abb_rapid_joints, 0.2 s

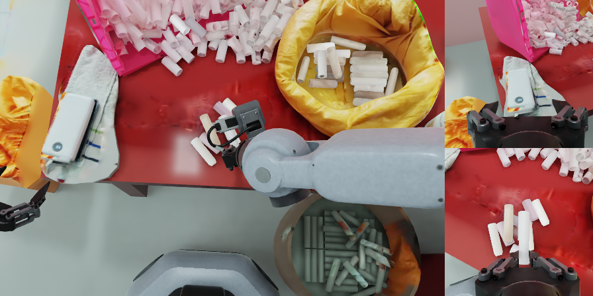R joints 41 53 -99 121 134 -14 43, 401 -70 80, 33 17 -93, 45 -89 0, 17. L joints 120 -70 -70 -137 -26 29 27, 306 329 146, 79 -21 -57, -27 -96 -3, 90. Camera 176 -51 907, 26 1 -97, 5 -100 0
T_ROB_R: MoveAbsJ [41.0,52.6,-98.9,121.5,134.3,-14.3,43.4], vmax, fine, tool0;
T_ROB_R: g_MoveTo 17.1;
T_ROB_L: MoveAbsJ [120.3,-70.1,-70.3,-136.9,-25.6,29.2,27.3], vmax, fine, tool0;
T_ROB_L: g_MoveTo 89.8;

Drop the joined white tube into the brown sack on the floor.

T_ROB_R: MoveAbsJ [45.2,43.3,-102.3,128.4,126.2,-16.4,40.1], vmax, fine, tool0;
T_ROB_R: g_MoveTo 0.0;
